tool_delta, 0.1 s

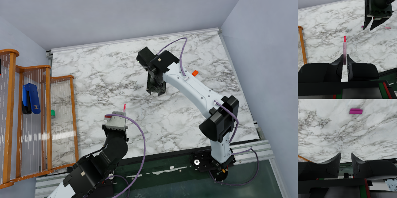R 25 644 212, -4 100 8, 99 4 -11, 38. L -114 580 68, 9 48 87, 99 1 -11, 11. Camera 766, 0 96 27, 100 0 0

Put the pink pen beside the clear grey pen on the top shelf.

R508494498506501487501 L503467488501497505489
